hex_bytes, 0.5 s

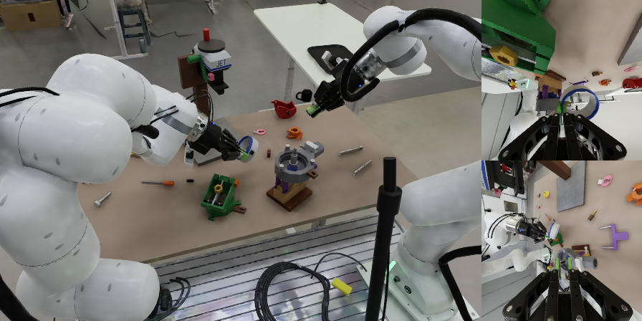R 215 581 878, -72 68 -17, 59 72 37, 18. L 10 692 805, 76 65 8, -10 0 99, 6. Camera 834, 0 66 75, 100 0 0

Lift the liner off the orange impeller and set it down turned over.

7FF80D7FC7F77F7801C8D8E48CB9748A9BE797BFFF
